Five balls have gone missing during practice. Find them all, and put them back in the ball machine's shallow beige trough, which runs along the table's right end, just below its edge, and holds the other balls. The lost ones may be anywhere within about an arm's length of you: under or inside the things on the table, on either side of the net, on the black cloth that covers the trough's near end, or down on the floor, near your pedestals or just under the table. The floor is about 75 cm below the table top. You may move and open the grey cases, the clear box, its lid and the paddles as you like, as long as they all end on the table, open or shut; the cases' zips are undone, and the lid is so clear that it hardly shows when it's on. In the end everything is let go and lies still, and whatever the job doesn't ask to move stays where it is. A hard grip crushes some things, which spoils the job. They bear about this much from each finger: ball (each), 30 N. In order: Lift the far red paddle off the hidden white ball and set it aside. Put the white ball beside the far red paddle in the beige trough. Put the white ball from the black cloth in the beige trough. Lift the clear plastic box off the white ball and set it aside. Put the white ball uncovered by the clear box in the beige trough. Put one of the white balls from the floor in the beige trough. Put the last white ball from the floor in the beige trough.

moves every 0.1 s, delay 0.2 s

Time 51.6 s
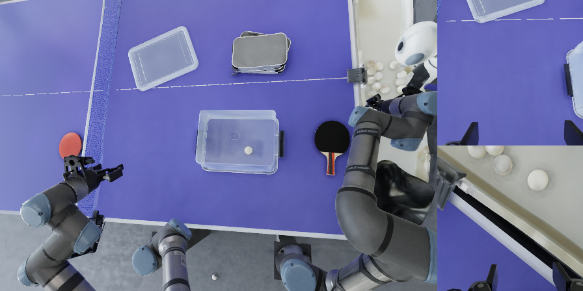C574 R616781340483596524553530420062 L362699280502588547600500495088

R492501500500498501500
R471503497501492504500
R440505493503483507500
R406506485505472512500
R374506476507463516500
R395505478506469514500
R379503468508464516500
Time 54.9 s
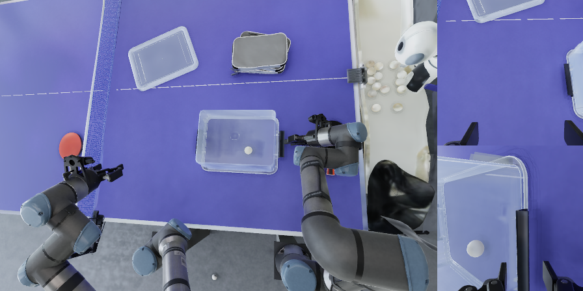C574 R526784310429571505571571495037 L362699280502588547600500495088

R482519501
R485517501
R486516501
R487515501
R490512500500500500470
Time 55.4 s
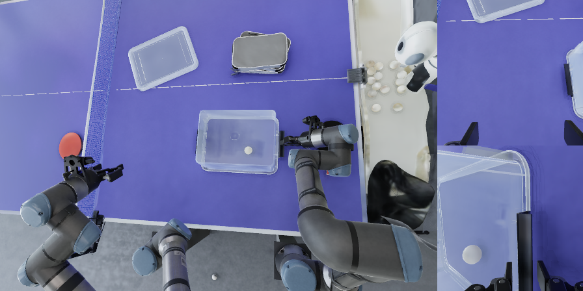C574 R521789311430571506571571495030 L362699280502588547600500495088

R493508500500500500470
R496505500500500500470
R498503500
R500503500499500500480
R500503499499500500480
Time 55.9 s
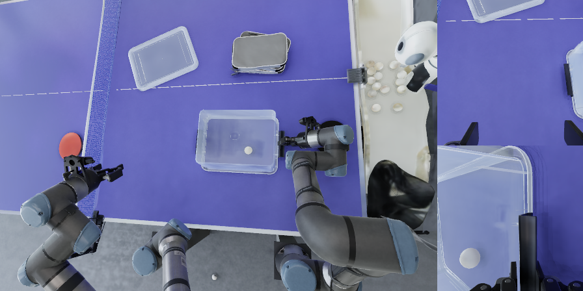C574 R518792311429571506570571495021 L362699280502588547600500495088

R500503499499500500480
R500503499
R500503499
R500503499
R501503499
R496493500499500497490
R491483500499500494490
R477474501499500491490
R465466503500500490490
R455464503500500489490
R449463503499500489490
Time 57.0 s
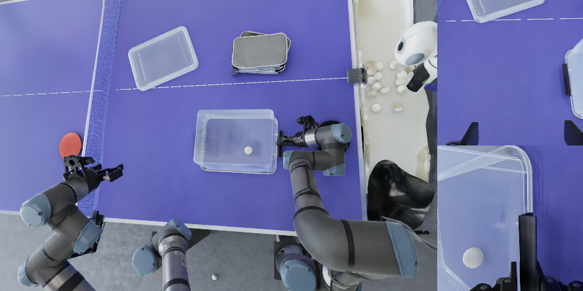C574 R516789311432573505573568494021 L362699280502588547600500495088

R446463504499500489490
R445463504499500489490
R458471504500500492490
R471480503500500494490
R483488502500500497490
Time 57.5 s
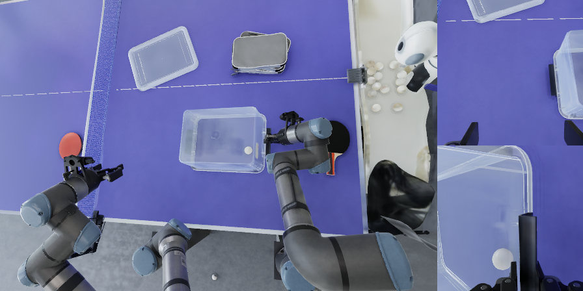C574 R501778312441581504580559494020 L362699280502588547600500495088

R492494501
R496497501
R498498501
hold
hold
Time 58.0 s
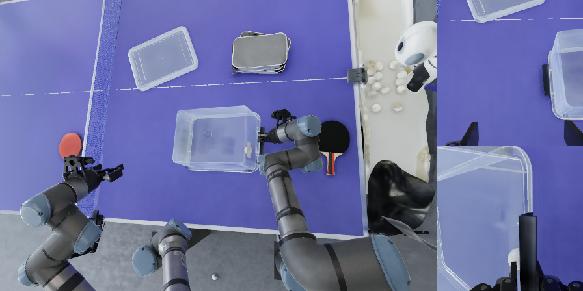C574 R495774312444583504583556494020 L362699280502588547600500495088

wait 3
R495501501
R489501501
R483501501
R479501501
R477501501
R476501501
